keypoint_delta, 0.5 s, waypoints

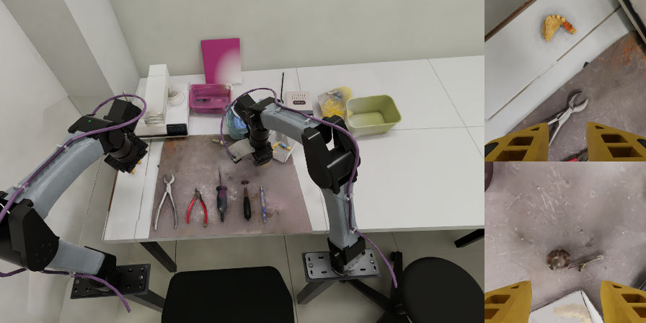R 34 830 549, -5 100 8, -47 -10 88, 45. L -326 722 463, -9 94 32, 58 -21 79, 22. Camera 891, -1 85 53, 100 2 0

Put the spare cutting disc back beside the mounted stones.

R494542507516495475510509483 L500500500498500497503499504
